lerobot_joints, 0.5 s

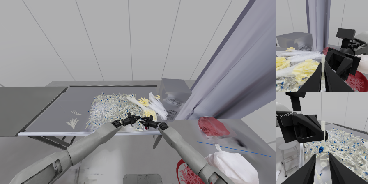R joints -8 -23 35 80 -26 16 43, 526 30 178, 33 94 3, 94 -33 -2, 27. L joints 23 46 -59 -88 46 -23 31, 529 45 224, 34 -94 0, -94 -34 -1, 6. Torso joints -37. Base. Camera 156 61 877, 74 0 -67, 0 -100 0
{"right_j1.pos": -7.7, "right_j2.pos": -23.3, "right_j3.pos": 34.8, "right_j4.pos": 80.1, "right_j5.pos": -26.3, "right_j6.pos": 15.9, "right_j7.pos": 43.5, "right_grip.pos": 30, "left_j1.pos": 23.0, "left_j2.pos": 45.5, "left_j3.pos": -59.2, "left_j4.pos": -88.1, "left_j5.pos": 46.2, "left_j6.pos": -23.1, "left_j7.pos": 31.1, "left_grip.pos": 6, "t1.pos": -37.1, "forward.pos": 0.0, "left.pos": 0.0, "turn_left.pos": 0.0}

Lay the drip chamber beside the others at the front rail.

{"right_j1.pos": -7.8, "right_j2.pos": -23.3, "right_j3.pos": 35.0, "right_j4.pos": 80.0, "right_j5.pos": -26.3, "right_j6.pos": 15.7, "right_j7.pos": 43.0, "right_grip.pos": 0, "left_j1.pos": 23.0, "left_j2.pos": 45.5, "left_j3.pos": -59.1, "left_j4.pos": -88.1, "left_j5.pos": 46.3, "left_j6.pos": -23.0, "left_j7.pos": 31.3, "left_grip.pos": 0, "t1.pos": -37.1, "forward.pos": -0.1, "left.pos": 0.0, "turn_left.pos": 0.0}
